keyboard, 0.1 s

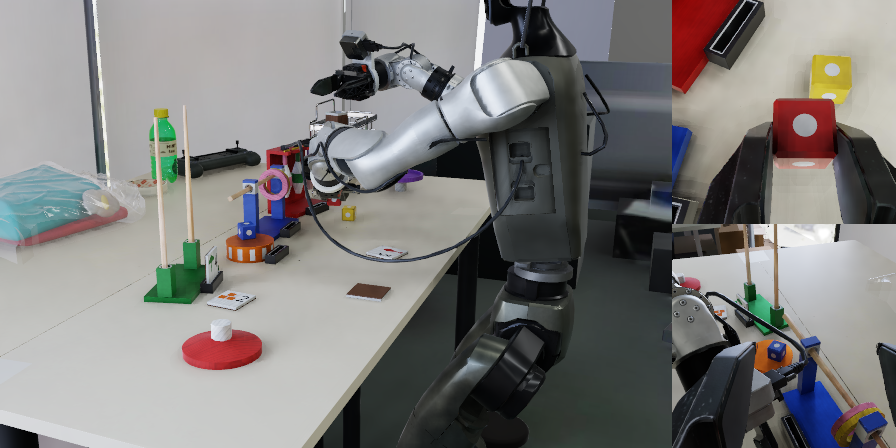R -15 163 1411, -68 15 -72, -73 -3 68, 53. L -2 343 1378, 8 60 80, 99 2 -11, 24. Camera 400, 0 27 96, 100 0 0

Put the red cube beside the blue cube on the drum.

L> a9 r4 s11 q1 x11
